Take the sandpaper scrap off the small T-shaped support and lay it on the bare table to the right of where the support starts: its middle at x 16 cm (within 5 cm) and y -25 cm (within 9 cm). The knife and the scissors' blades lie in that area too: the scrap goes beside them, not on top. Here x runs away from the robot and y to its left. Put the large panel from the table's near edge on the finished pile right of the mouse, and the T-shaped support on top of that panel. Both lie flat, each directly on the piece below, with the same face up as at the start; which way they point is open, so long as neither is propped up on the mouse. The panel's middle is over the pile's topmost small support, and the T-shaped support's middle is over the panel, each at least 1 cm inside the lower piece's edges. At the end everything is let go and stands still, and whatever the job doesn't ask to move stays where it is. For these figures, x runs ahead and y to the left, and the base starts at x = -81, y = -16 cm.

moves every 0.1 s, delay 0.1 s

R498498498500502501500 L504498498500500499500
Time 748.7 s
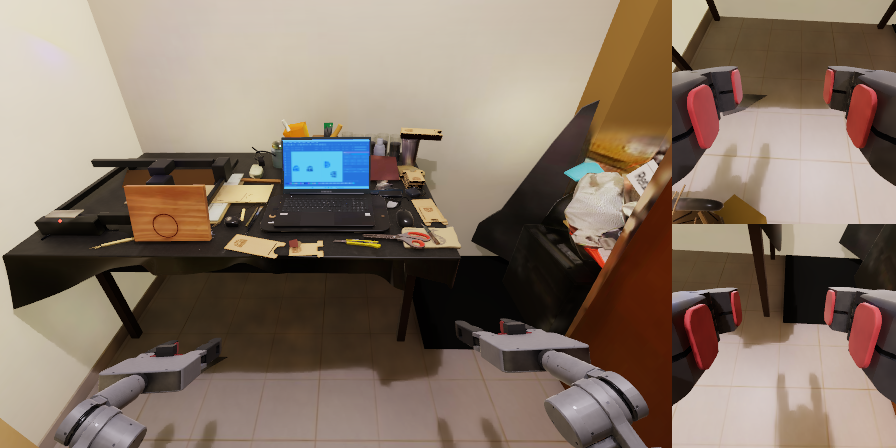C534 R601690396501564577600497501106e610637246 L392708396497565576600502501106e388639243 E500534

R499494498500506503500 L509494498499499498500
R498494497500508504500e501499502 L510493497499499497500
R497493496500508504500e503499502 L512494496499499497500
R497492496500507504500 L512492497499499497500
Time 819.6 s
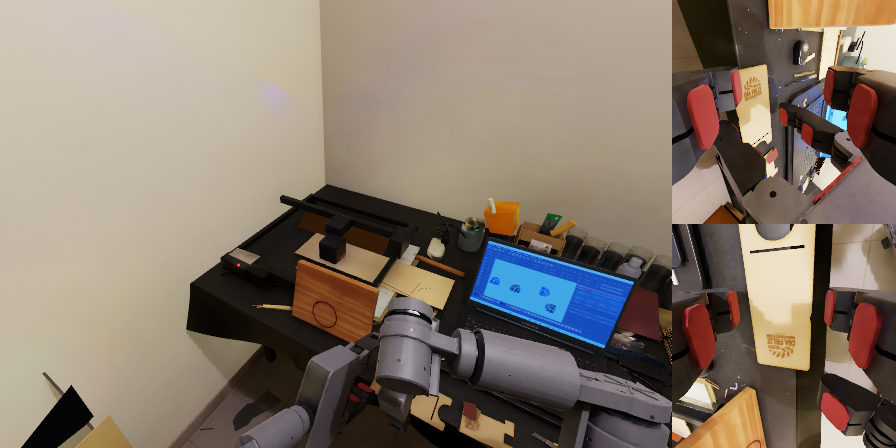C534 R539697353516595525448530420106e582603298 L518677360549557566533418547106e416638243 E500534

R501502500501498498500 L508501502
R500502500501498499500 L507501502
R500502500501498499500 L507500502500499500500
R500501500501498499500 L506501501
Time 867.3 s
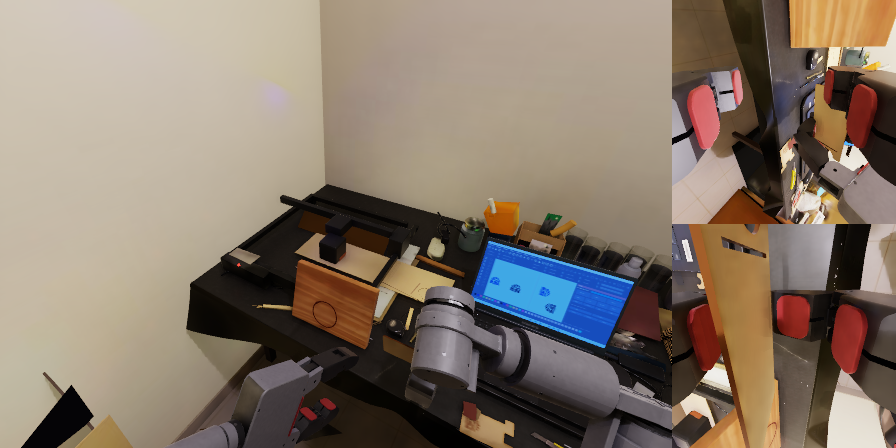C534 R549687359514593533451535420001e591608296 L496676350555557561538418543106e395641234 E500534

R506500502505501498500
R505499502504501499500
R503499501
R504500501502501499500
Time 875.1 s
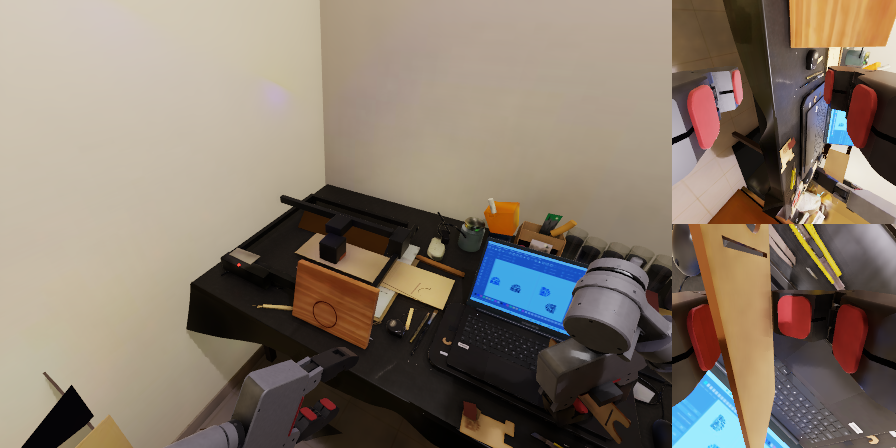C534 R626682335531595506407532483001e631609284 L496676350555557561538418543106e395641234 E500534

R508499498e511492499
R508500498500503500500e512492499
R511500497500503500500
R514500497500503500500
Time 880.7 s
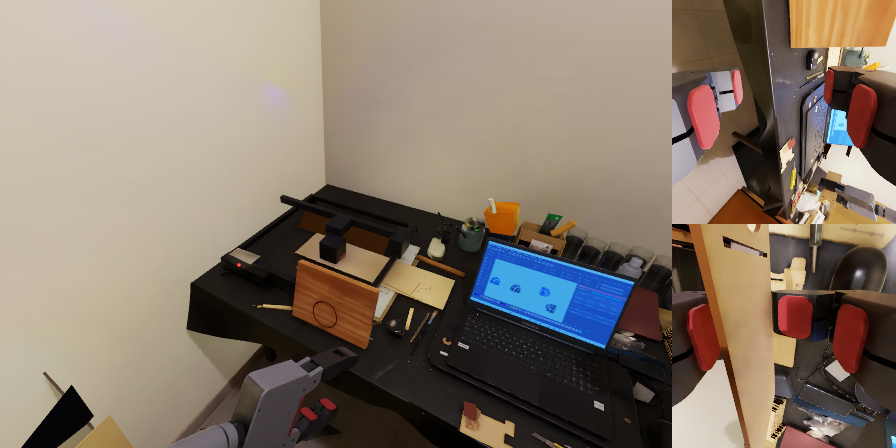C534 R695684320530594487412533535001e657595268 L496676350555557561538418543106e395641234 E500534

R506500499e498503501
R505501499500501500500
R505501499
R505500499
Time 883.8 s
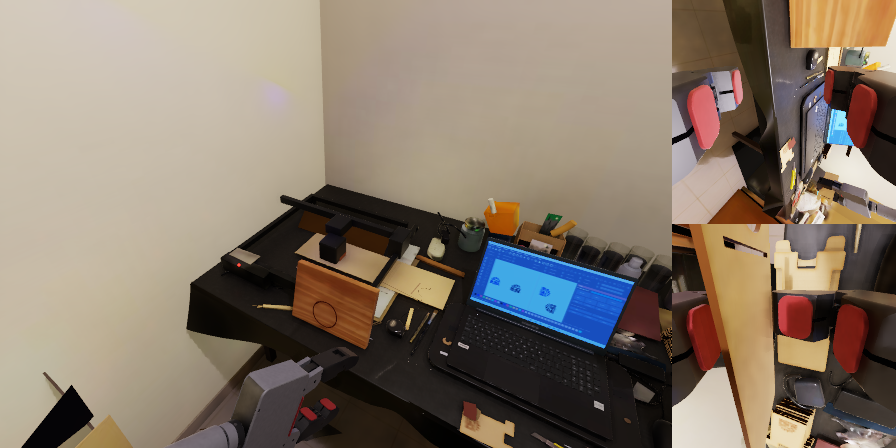C534 R708689319530594486415534540001e656594270 L496676350555557561538418543106e395641234 E500534

R502502500e496501505
R502503501500501500500e496502505
R501503501
R502503500
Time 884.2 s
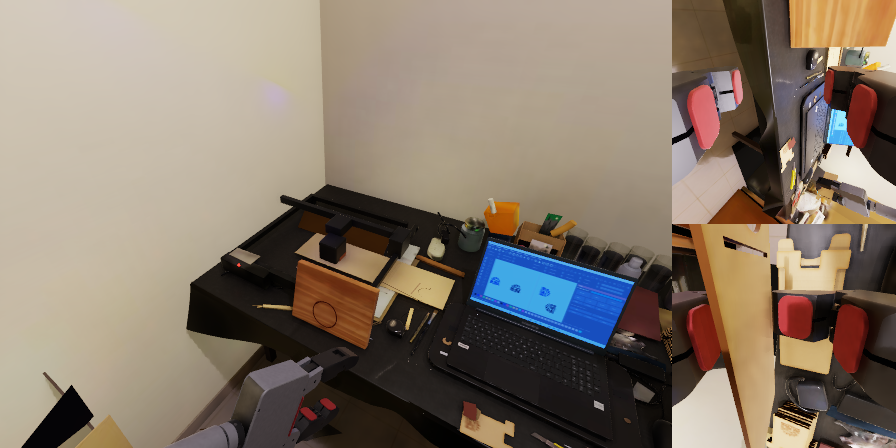C534 R709690319530594485415534541001e656595271 L496676350555557561538418543106e395641234 E500534

R501502500
R501502500
R501503500
R501503501
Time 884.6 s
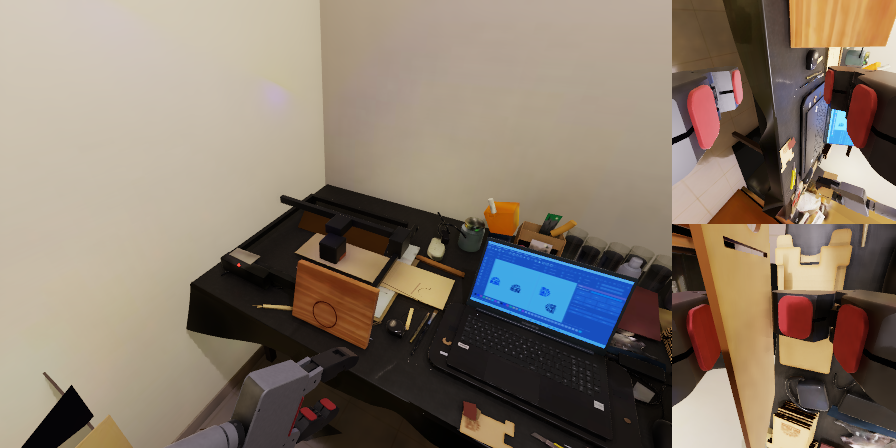C534 R709691319530594485415534541001e656595271 L496676350555557561538418543106e395641234 E500534

R500503501
hold
hold
hold
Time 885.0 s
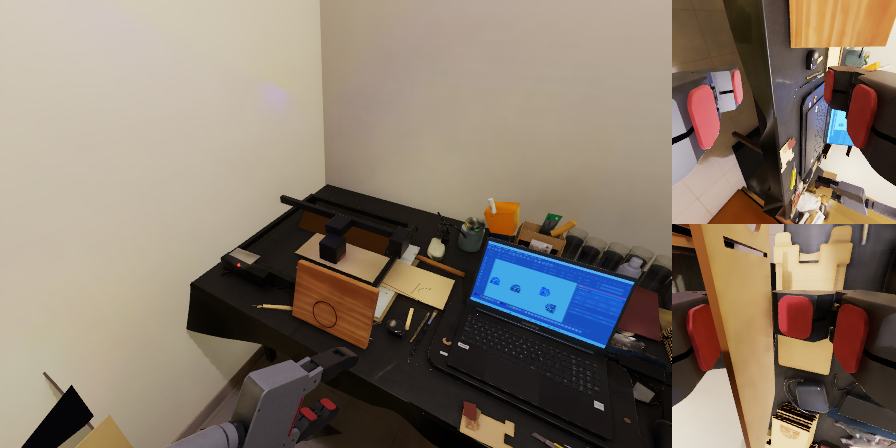C534 R709692320530594485415534541001e655595271 L496676350555557561538418543106e395641234 E500534

hold
R500498500500500500540
R500497500500500500540
R500497500500500500540
R500496500500500500540
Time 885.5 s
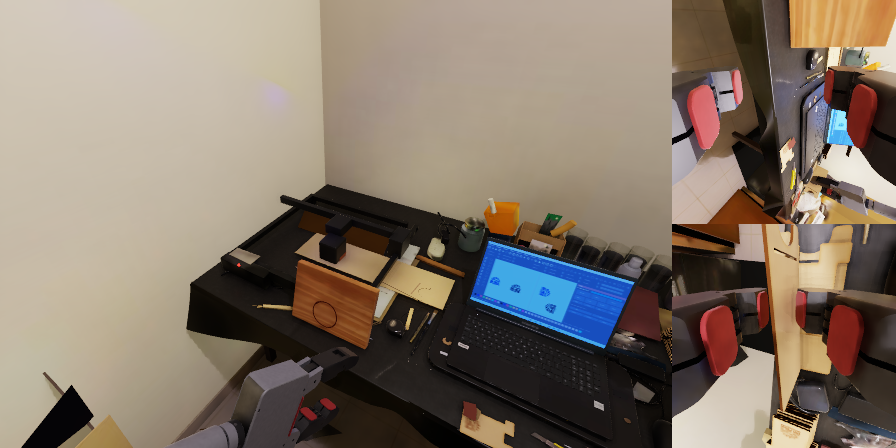C534 R709691320530594485415534541056e655595271 L496676350555557561538418543106e395641234 E500534

R500497499499500500540
R500498499499500500528
R500499500500500500514
hold
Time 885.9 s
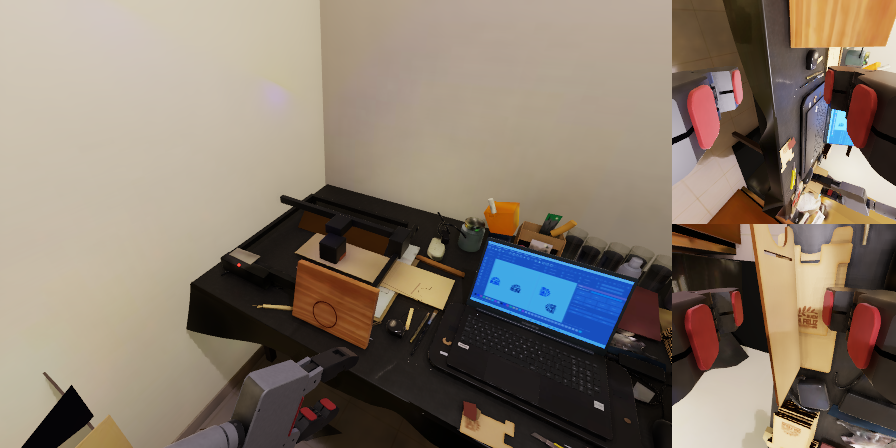C534 R710690320531594485415534541106e655594272 L496676350555557561538418543106e395641234 E500534

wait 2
R499499502501498503500
R499498503502496505500
R499497505503493508500
R498496507503490511500
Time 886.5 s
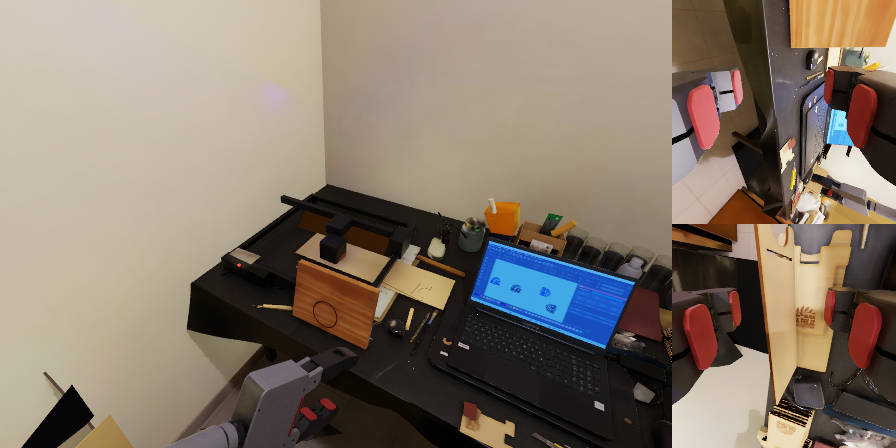C534 R709690320525596488410528535106e657592271 L496676350555557561538418543106e395641234 E500534

R498494509504489513500
R498494509504488513500
R497494510505488513500
R497494510505488513500
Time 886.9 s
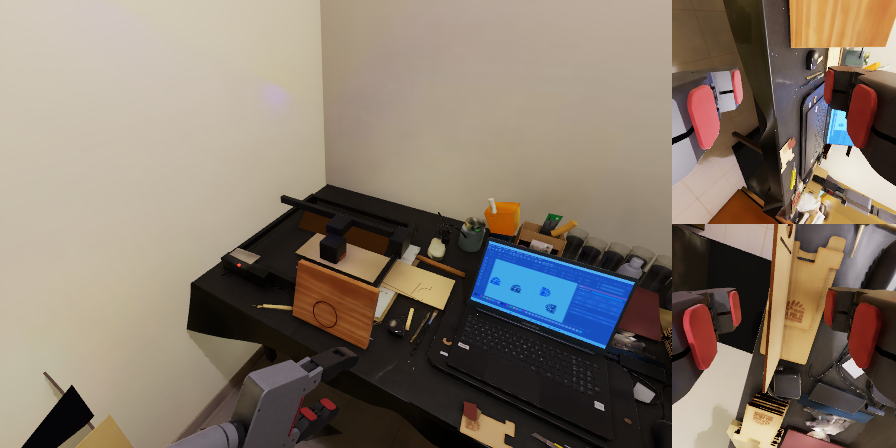C534 R708688323507600496402507519106e659586273 L496676350555557561538418543106e395641234 E500534

R497494510503487508500
R497495510501486502500
R498498507500489500500
R498498505499490501500
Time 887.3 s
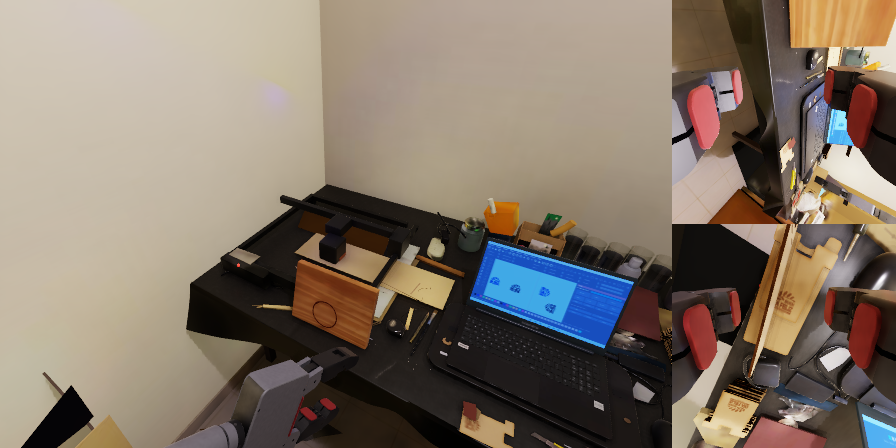C534 R707686326500600500400500501106e657580279 L496676350555557561538418543106e395641234 E500534

R498498505499489501500
R499498505499489501500
R499498504499492501500
R499498504499493501500
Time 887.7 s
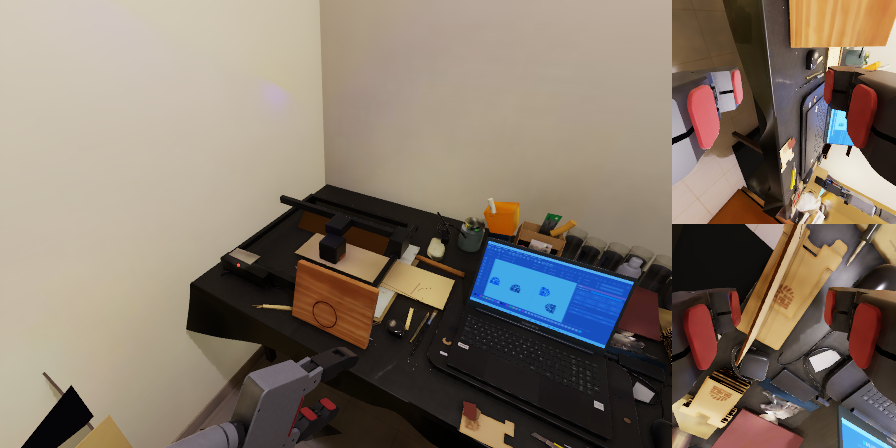C534 R707686328501600500401501486106e657580279 L496676350555557561538418543106e395641234 E500534

R499499504499492501500
R499499504499492501500
R500499503499494501500
R500499503499495501500
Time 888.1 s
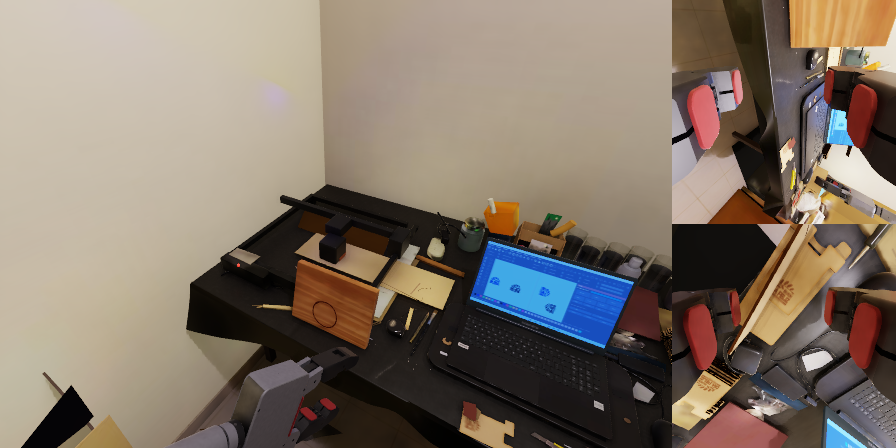C534 R706685330501600501403502476106e657580279 L496676350555557561538418543106e395641234 E500534

R500499503499495502500
R500499502499496502500
R500499501498497501500
R499499502498496501500
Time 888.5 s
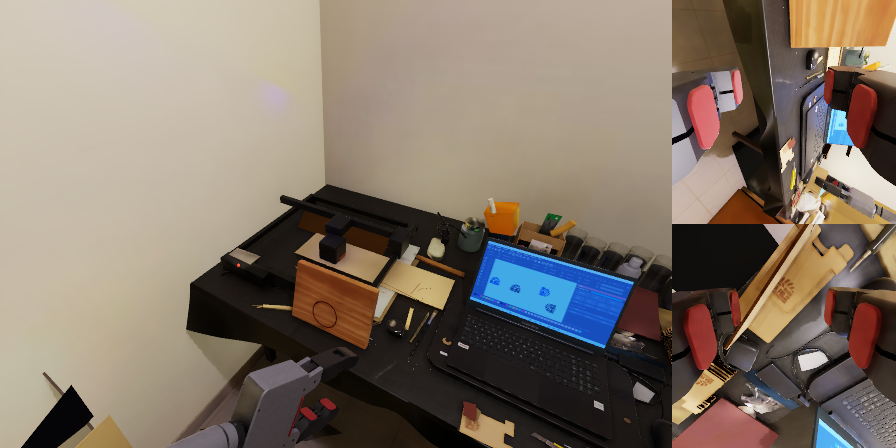C534 R706685330501600501404502470106e657580279 L496676350555557561538418543106e395641234 E500534

R499500502499497502500
R500500501499497502500
R500500501498497501500
R500499502498497501500
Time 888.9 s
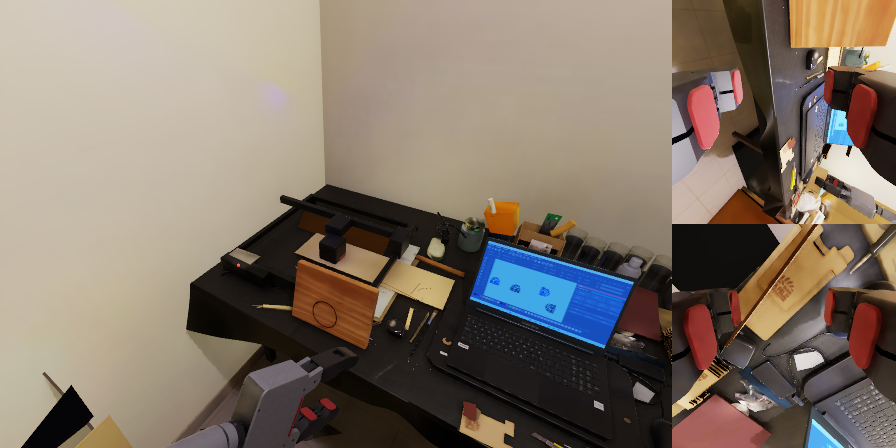C534 R705685331502600501406502466106e657580280 L496676350555557561538418543106e395641234 E500534

R500499502499497502500
R500500502499497502500
R500500502498497501500
R499500502498497501500
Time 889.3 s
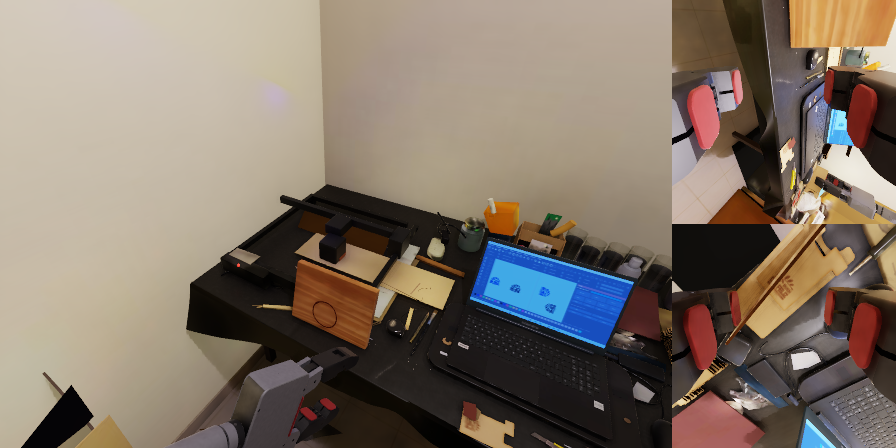C534 R705685331501600501408502461106e656580280 L496676350555557561538418543106e395641234 E500534

R499499502499497502500
R500499502499497502500
R500500501498497501500
hold
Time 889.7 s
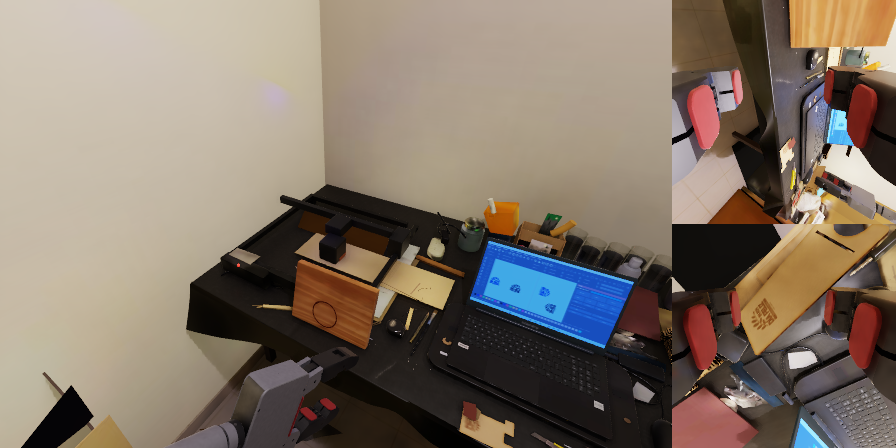C534 R704685332501600501410502457106e656580280 L496676350555557561538418543106e395641234 E500534

hold
hold
hold
hold
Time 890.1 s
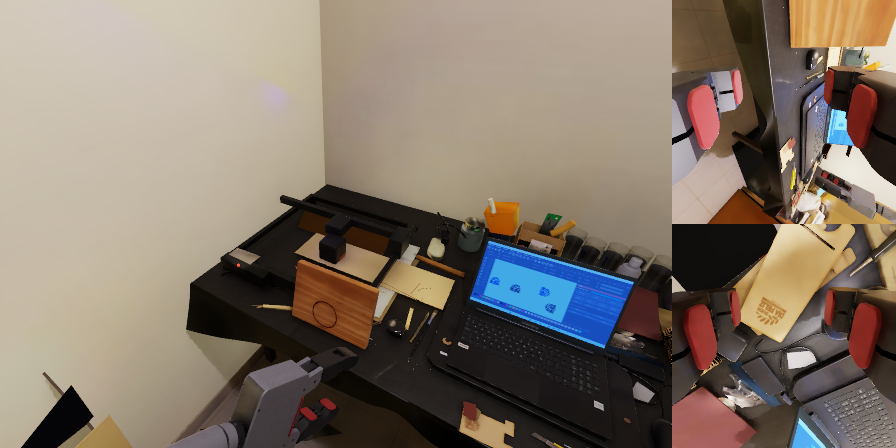C534 R704685332501600501410502457106e656581279 L496676350555557561538418543106e395641234 E500534

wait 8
R494499501500502500500
R488498501500503500500
R486499500500503499500
R487499499500504499500
R487498500500503500500
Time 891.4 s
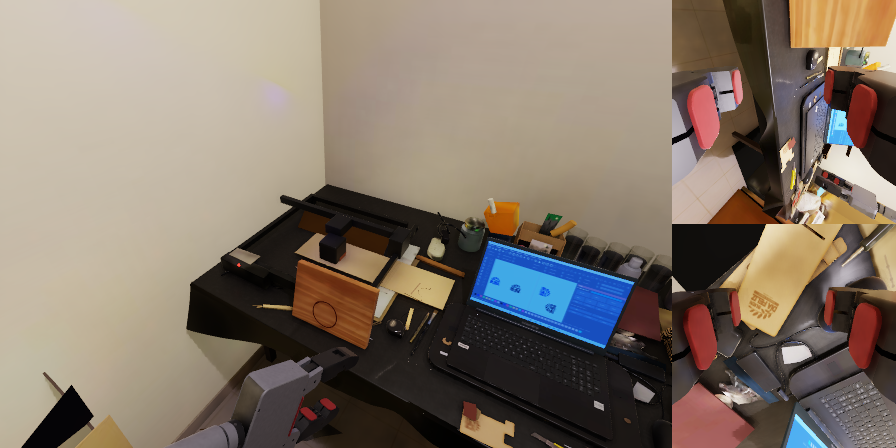C534 R699685333503600500408503461106e657585276 L496676350555557561538418543106e395641234 E500534

R487498500499503500500
R487499500499504499500
R486499500500504499500
R486499500500503500500
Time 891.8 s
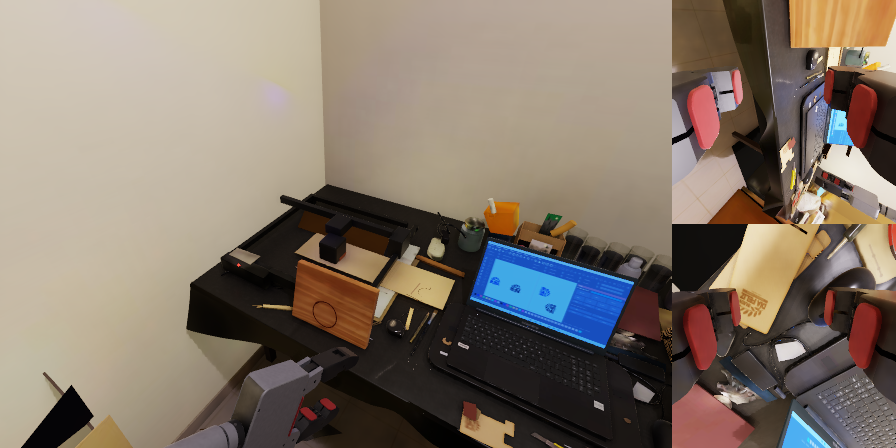C534 R693684333504600500406504466106e658587274 L496676350555557561538418543106e395641234 E500534

R487499500500503500500
R486499501500503499500
R486498501500503499500
R490499500500503500500
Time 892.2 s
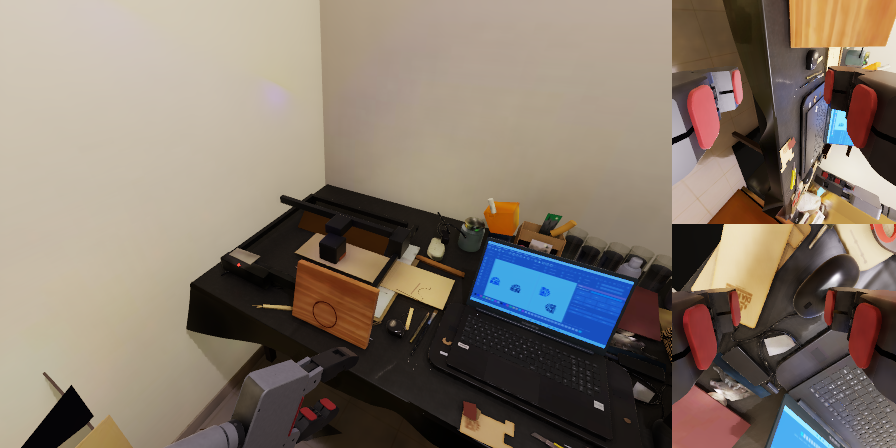C534 R687683333504600500405504470106e658590272 L496676350555557561538418543106e395641234 E500534

R489500500500503500500e495509502
R487500501500504499500e493510503
R486500501500504499500
R486500501500503500500
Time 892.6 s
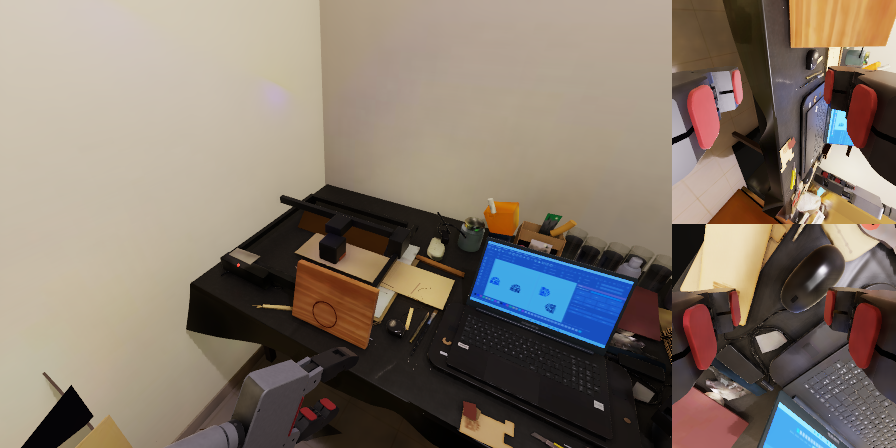C534 R682683334505600500403505475106e656594272 L496676350555557561538418543106e395641234 E500534

R486500500499503500500
R486500501500504499500
R486499501500504499500
R489499500
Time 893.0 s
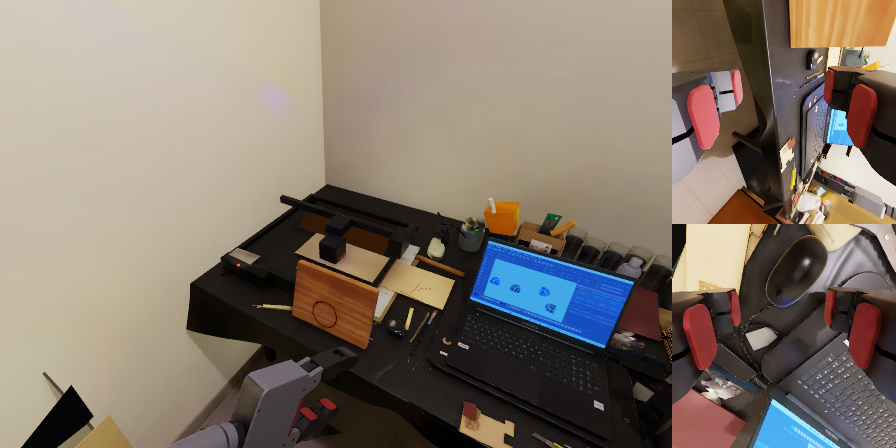C534 R676683334506600499402505480106e655596273 L496676350555557561538418543106e395641234 E500534

R489500501500503500500
R487500501500504499500
R486500501500503499500
R486500501500503500500
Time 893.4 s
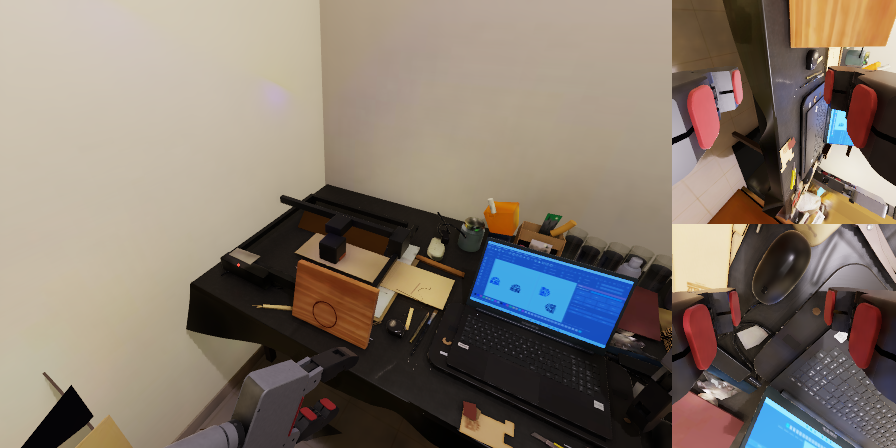C534 R670683335507600499401506485106e653597273 L496676350555557561538418543106e395641234 E500534

R486500501500504500500
R486500501500504499500
R486500501500503499500
R489500501500502500500
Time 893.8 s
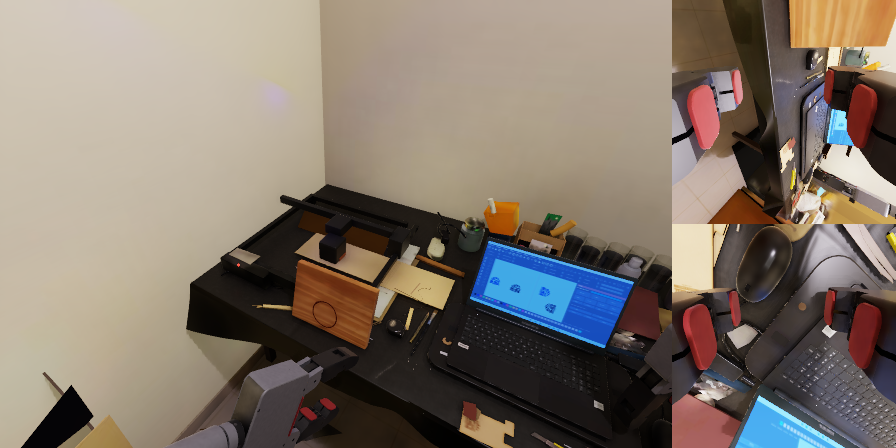C534 R664683335507600499401507490106e651600275 L496676350555557561538418543106e395641234 E500534

R489499501500503500500e491506506
R487499501500504499500e490507507
R486500501500504499500
R486500501500503500500
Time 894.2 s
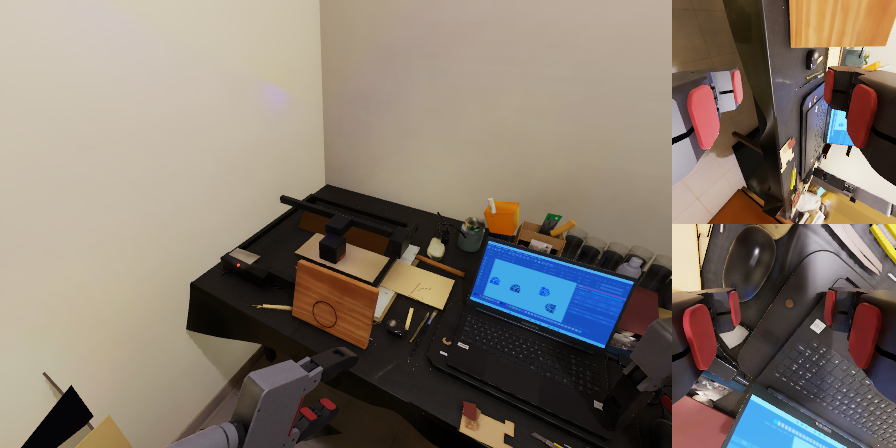C534 R659683336508600498400508495106e647602277 L496676350555557561538418543106e395641234 E500534

R486500500499503500500
R486500501499504499500
R486499501500504499500
R489499501
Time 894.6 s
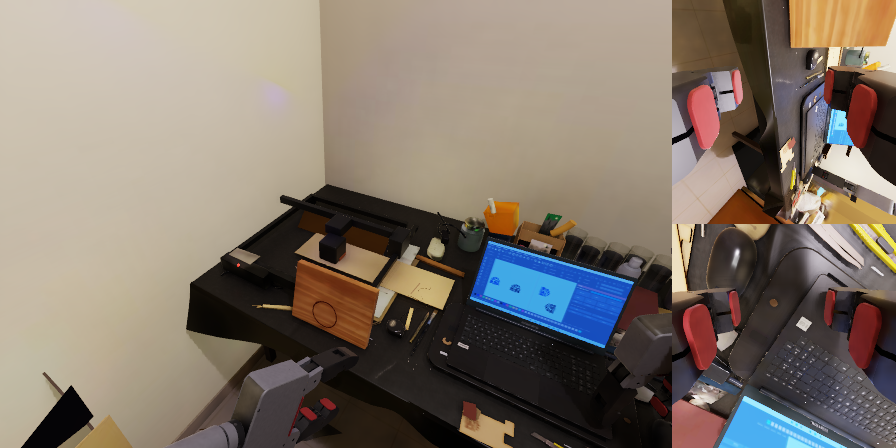C534 R653683336508600497400508500106e644603279 L496676350555557561538418543106e395641234 E500534

R489500501500502500500
R487500501500504499500
R486500501500504499500
R486500501500503500500
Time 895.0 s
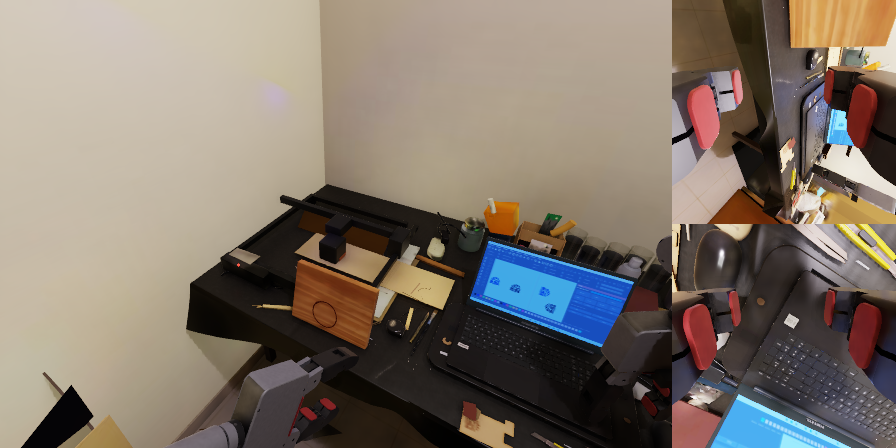C534 R648683337509600497401509505106e642605280 L496676350555557561538418543106e395641234 E500534

R486499501500503500500
R486499501500504499500
R486500501500504499500
R489500501
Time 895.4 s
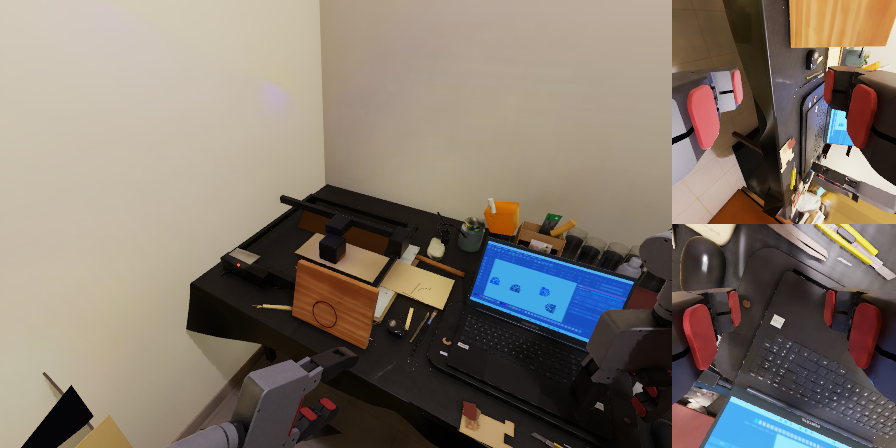C534 R642683337509599496401510510106e638606282 L496676350555557561538418543106e395641234 E500534

R489500501500502500500
R487500501500504499500
R486500501500504499500
R486500501500503500500
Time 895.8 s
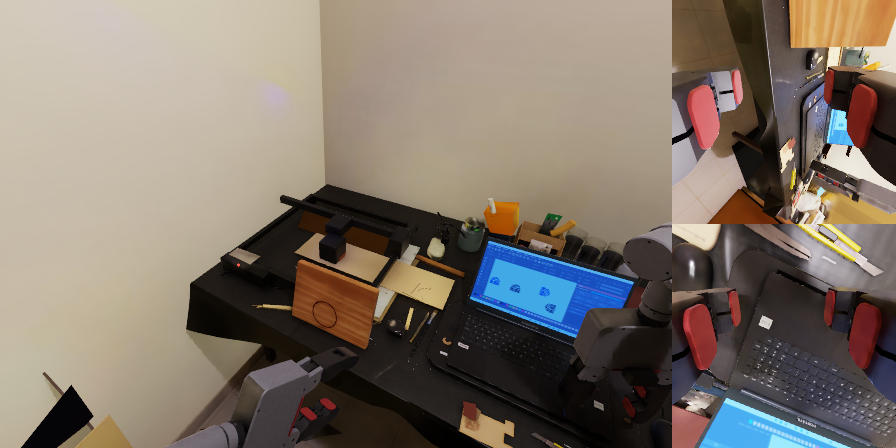C534 R637683337510599496402511515106e635607284 L496676350555557561538418543106e395641234 E500534

R486500501500503500500
R486500501500504499500
R486500501500504499500
R489500502
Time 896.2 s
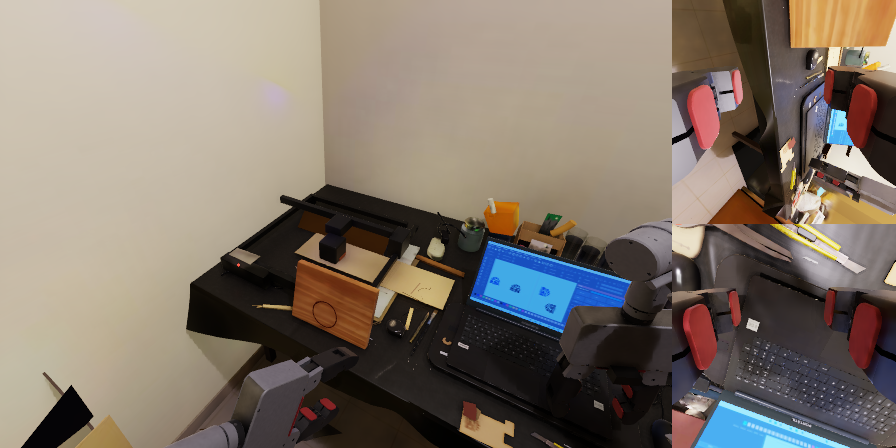C534 R631683338511599495403512520106e631608286 L496676350555557561538418543106e395641234 E500534

R489500501500503500500
R487500501500504499500
R486500501500503499500e495497505
R485500501500503500500e496497505
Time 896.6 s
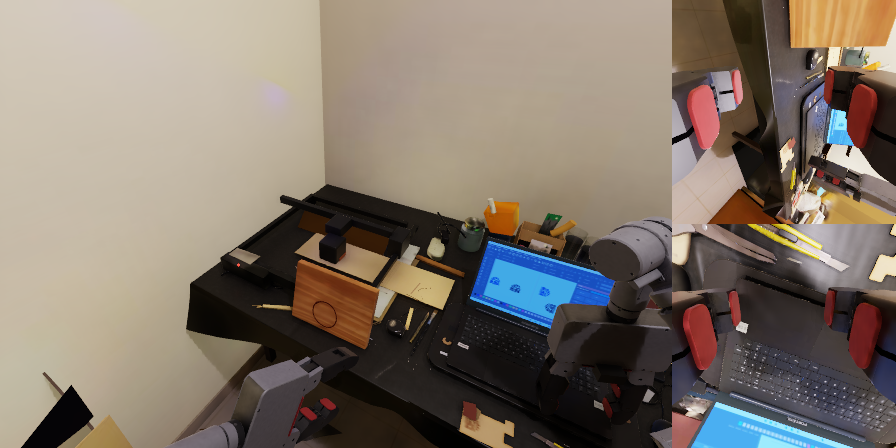C534 R626683338512599494404513524106e627608288 L496676350555557561538418543106e395641234 E500534

R486500501500504500500
R486500502500504499500
R486500501500503499500
R489500501500502500500
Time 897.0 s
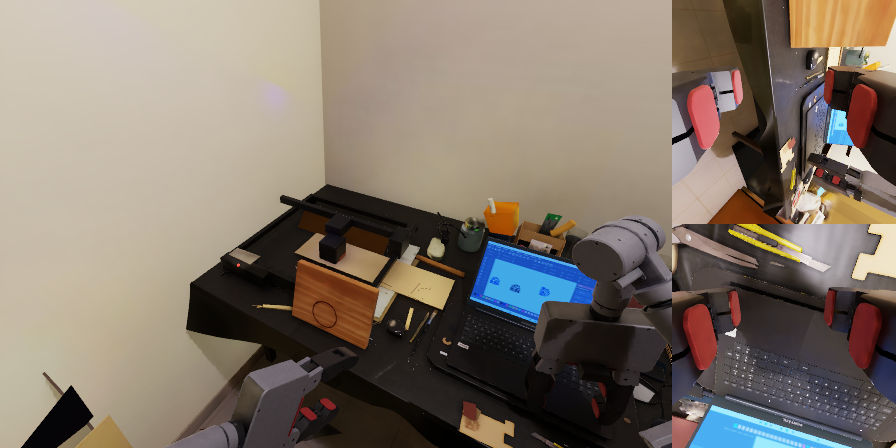C534 R619683339512599494405513529106e624608290 L496676350555557561538418543106e395641234 E500534

R489500501500503500500
R487500501500504499500
R486500501500503499500
R486500501500503500500e494496505
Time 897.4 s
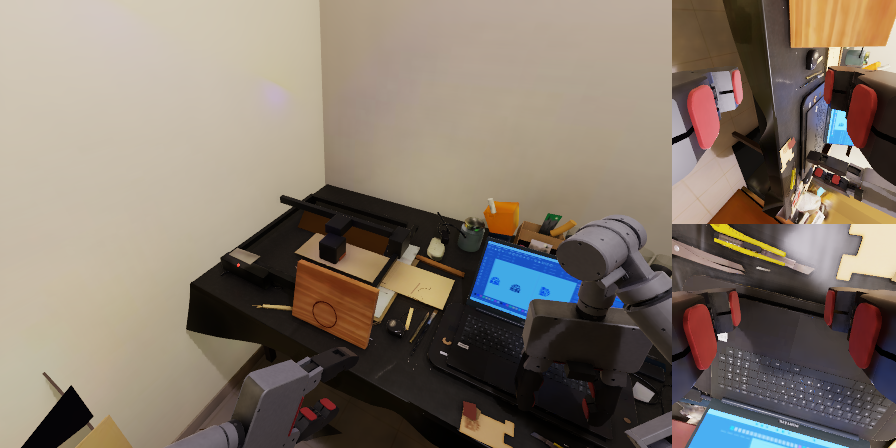C534 R614683339512599493407514534106e620608292 L496676350555557561538418543106e395641234 E500534

R486500501500504500500e495495505
R486500501500504499500
R485500502500503499500
R488500501500503500500
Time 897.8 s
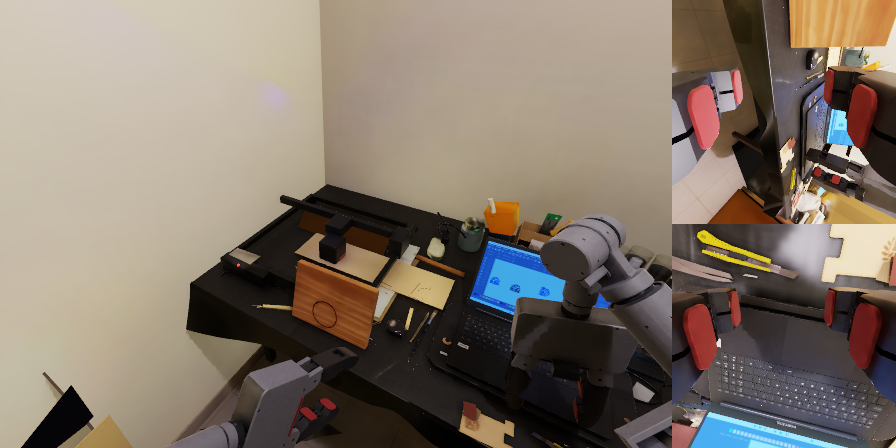C534 R608684339513599492409515539106e617608294 L496676350555557561538418543106e395641234 E500534

R488500501500503500500
R487500501500503499500
R486500501500503499500
R486500502500504500500
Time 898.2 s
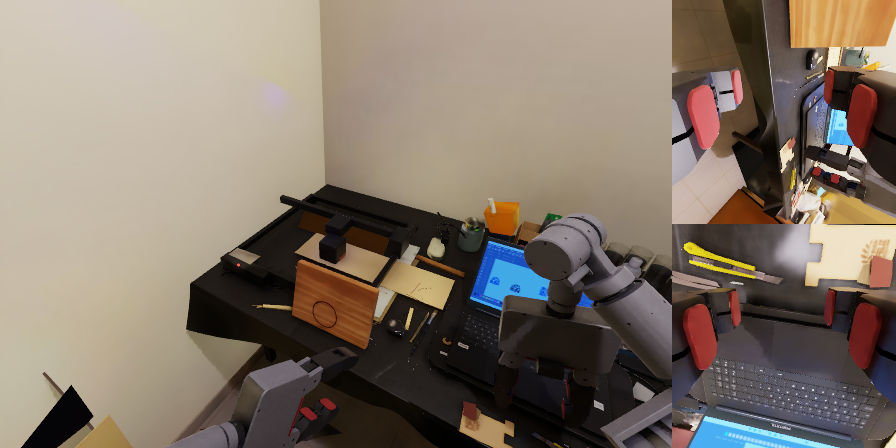C534 R603684340513599492411515543106e612607295 L496676350555557561538418543106e395641234 E500534

R486501501500504500500
R486501501500503499500
R486500501500503499500
R488500502500503500500
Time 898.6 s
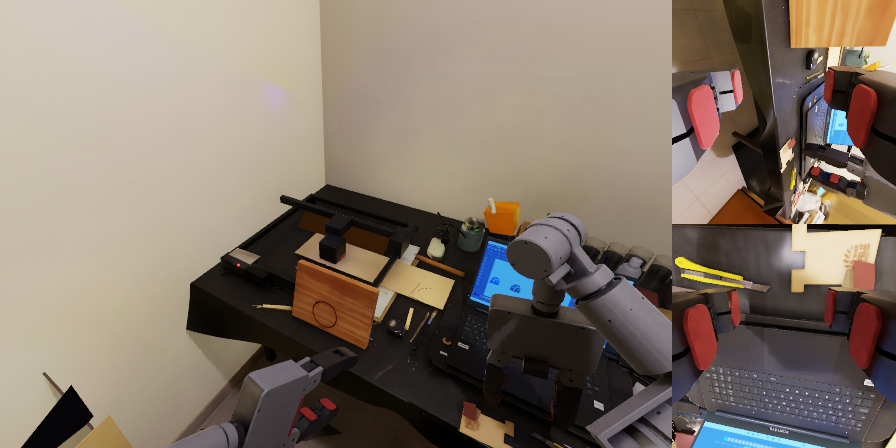C534 R597684340514599491414517547106e607607297 L496676350555557561538418543106e395641234 E500534

R489501502500503500500
R487502501500503499500
R486502501500503499500
R486502502500503500500e493496504
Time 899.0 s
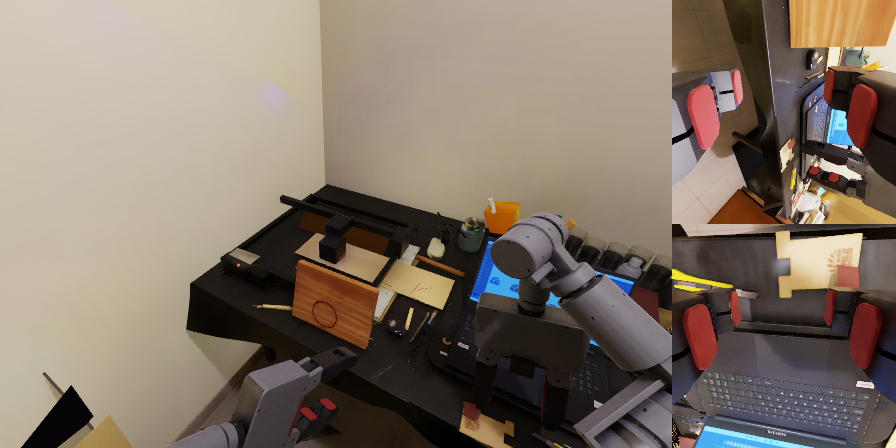C534 R592685340514598490416518551106e603606298 L496676350555557561538418543106e395641234 E500534

R487502502500503500500
R489502501500503500500
R490502501500503500500
R491502501
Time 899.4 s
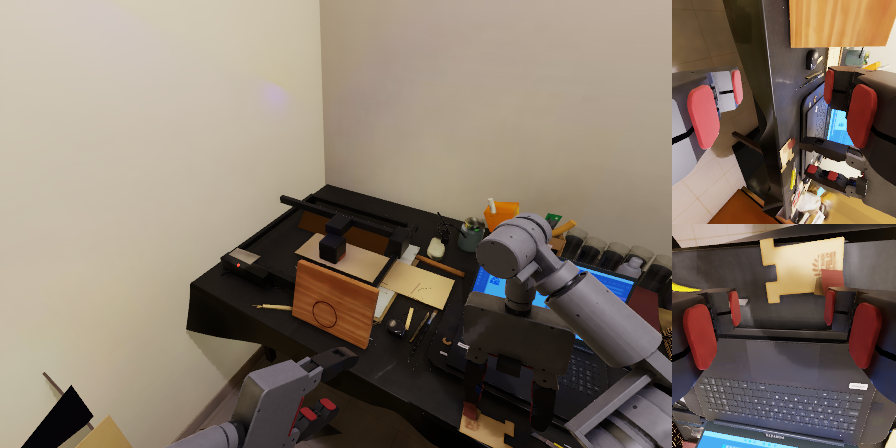C534 R587686341514598489419518555106e600605299 L496676350555557561538418543106e395641234 E500534

R491501501500502499500
R494500501
R495501501
R494501501500502500500
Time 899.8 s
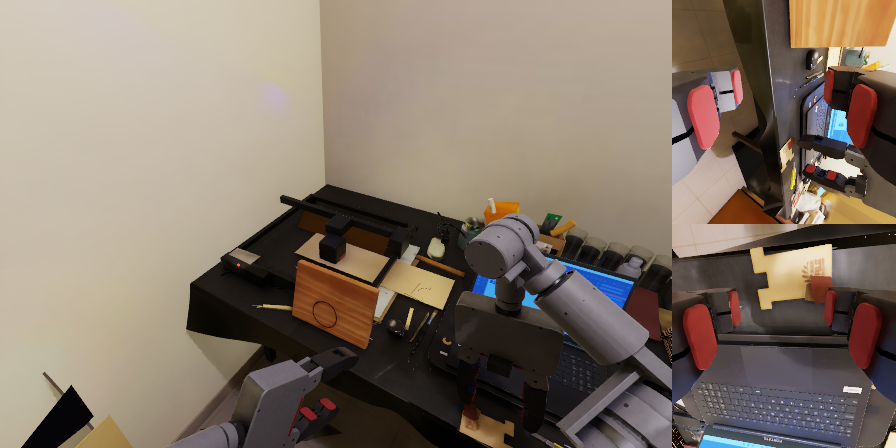C534 R584686341515598488420519556106e597604299 L496676350555557561538418543106e395641234 E500534

R494501501
R494501501
R495501500500501500500
R496500500
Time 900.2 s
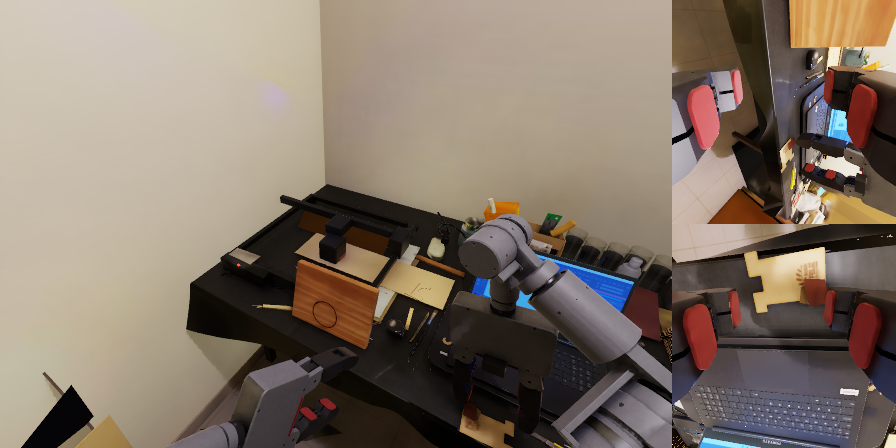C534 R582687341514598488421519558106e596604300 L496676350555557561538418543106e395641234 E500534

R496500501500502500500
R496500501
R496501501
R496501501
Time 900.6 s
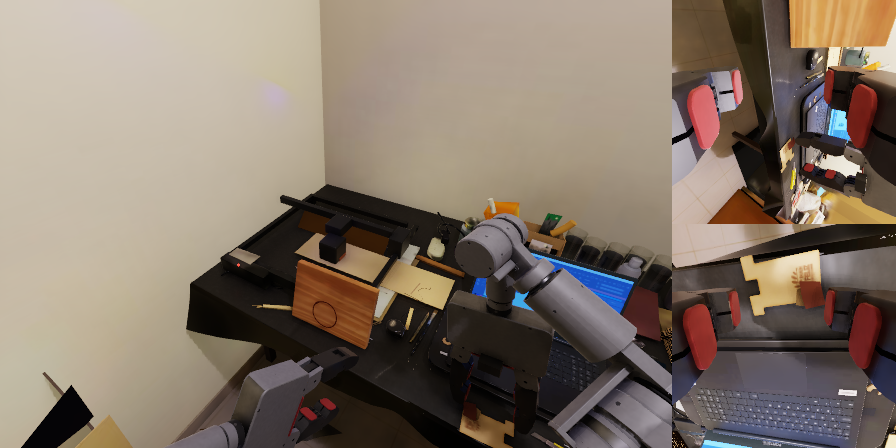C534 R580687341514598488422519559106e594603300 L496676350555557561538418543106e395641234 E500534

R496500500500501499500
R496500500
R495501501500501500500e502497502
R496501501e503497502
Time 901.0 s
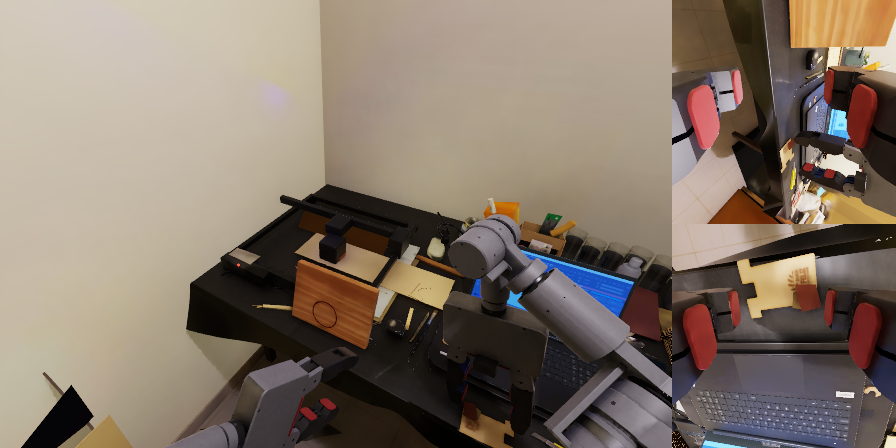C534 R578687342515598488423519560106e593603300 L496676350555557561538418543106e395641234 E500534

R496501500500501500500
R498500500
hold
hold
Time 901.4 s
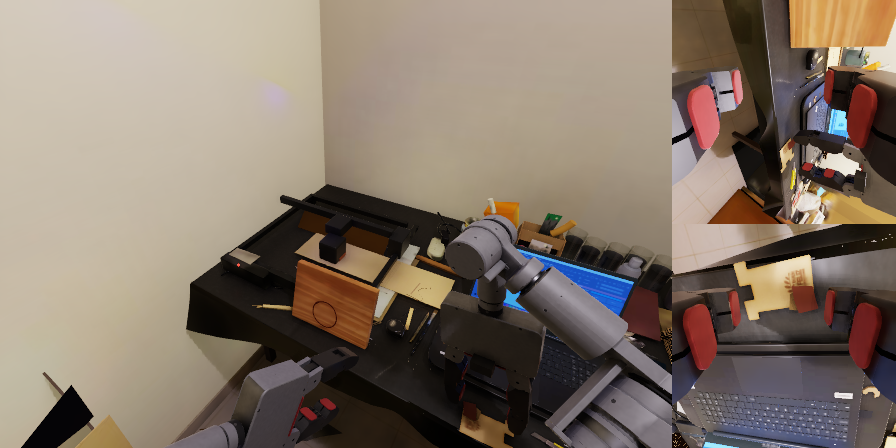C534 R578688342515598487423520561106e593602301 L496676350555557561538418543106e395641234 E500534

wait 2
R500505500500501500500
R501511499
R500511499500501500500
R500508499
R503505497
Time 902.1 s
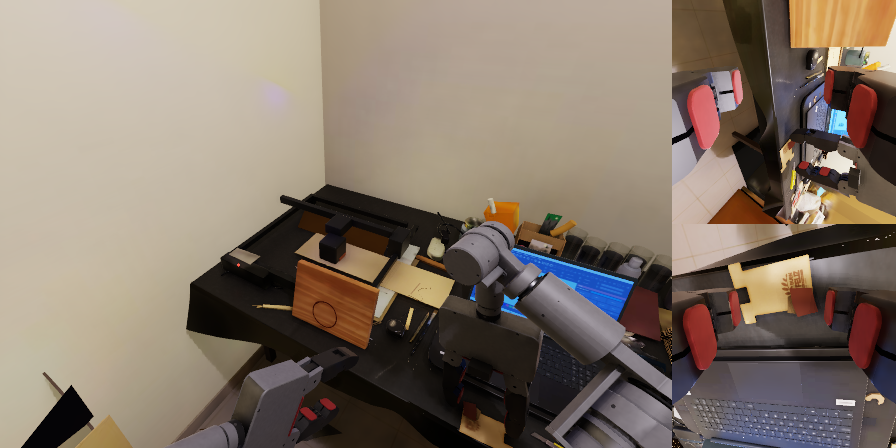C534 R577691341515598487424519562106e594604300 L496676350555557561538418543106e395641234 E500534

R506503495
R509502493
R511500492
R509500494
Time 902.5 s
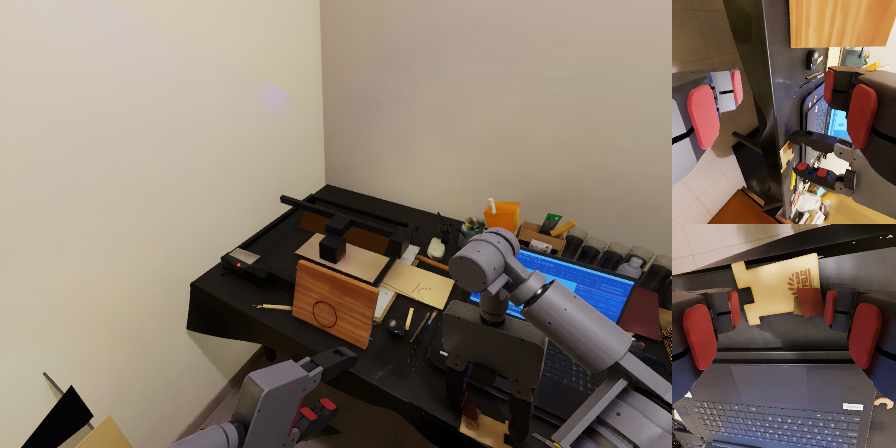C534 R581693339515598487424519562106e596606298 L496676350555557561538418543106e395641234 E500534

R507500494
R508500493
R508500493
R507500494
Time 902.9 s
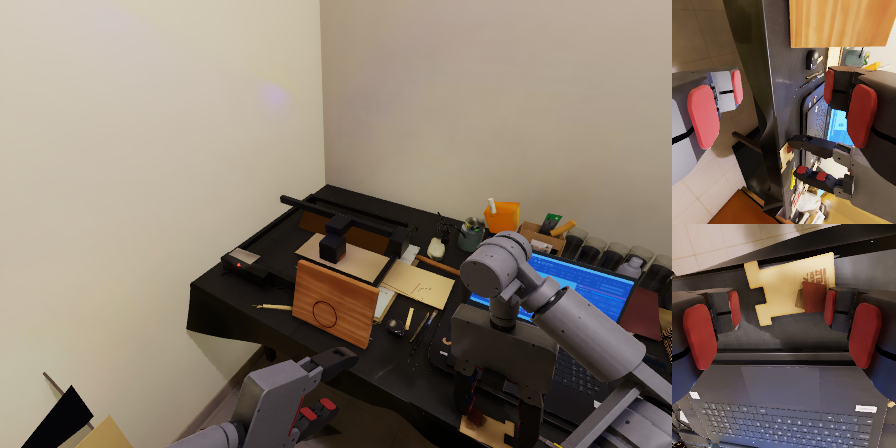C534 R584693336515598487424519562106e599608296 L496676350555557561538418543106e395641234 E500534

R507500494
R507500495
R506500495
R503500497
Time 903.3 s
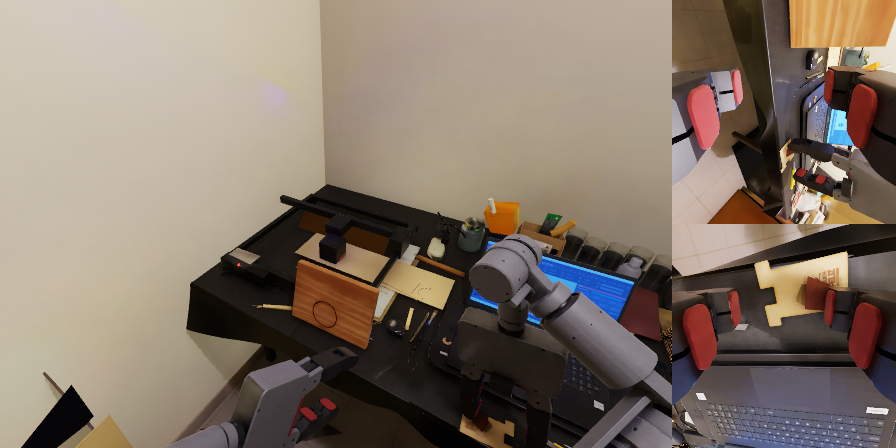C534 R586693334515598487424519562106e601610295 L496676350555557561538418543106e395641234 E500534

R503500497
R504500497
R505500497
R504500497
